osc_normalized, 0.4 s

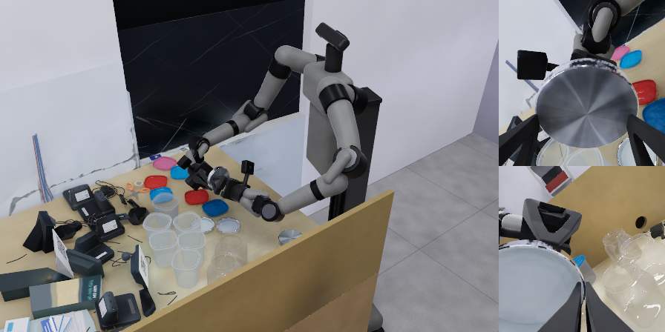R 472 89 224, -15 99 7, 79 16 -59, 3. L 439 106 249, 33 -94 -12, -77 -20 -60, 74. Camera 846 1494 1302, -29 -77 -56, -94 35 0

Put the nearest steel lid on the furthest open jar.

[-0.007, 0.005, -0.004, -0.002, 0.001, 0.005, 1.00, -0.005, -0.012, 0.006, -0.001, -0.009, -0.002, -0.99]
